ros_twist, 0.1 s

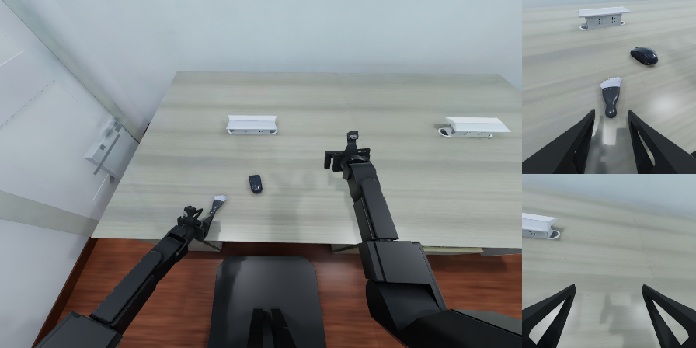R 611 -278 172, 84 -11 -53, -2 -99 16, 99. L 409 240 56, 79 -34 -51, -40 -92 0, 49. Base. Camera 219 27 679, 51 0 -86, 0 -100 0

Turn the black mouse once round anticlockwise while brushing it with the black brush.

right_twist: {linear: {x: 0.000, y: 0.000, z: 0.000}, angular: {x: 0.00, y: 0.00, z: 0.00}}
right_gripper: {position: 0.099}
left_twist: {linear: {x: 0.002, y: -0.007, z: 0.004}, angular: {x: 0.00, y: 0.00, z: 0.00}}
left_gripper: {position: 0.050}
cmd_vel: {linear: {x: 0.000, y: 0.000}, angular: {z: 0.00}}
